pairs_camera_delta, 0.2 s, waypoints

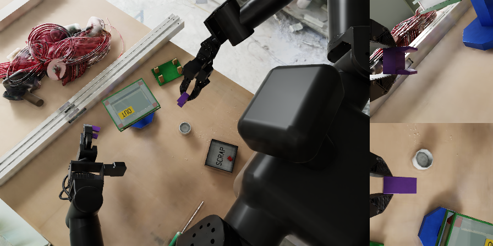R 9 -111 941, -33 60 73, -80 -58 11, 26. L -376 30 892, -31 -62 72, -43 76 48, 42. Camera 964, 0 -27 -96

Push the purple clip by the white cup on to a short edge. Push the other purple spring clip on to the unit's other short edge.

R: position x=-15 y=-8 z=-5 rotation rx=-0.4 ry=+0.9 rz=+4.0 grip=-26 | L: position x=+10 y=+3 z=-1 rotation rx=+7.3 ry=+0.7 rz=-5.9 grip=-42
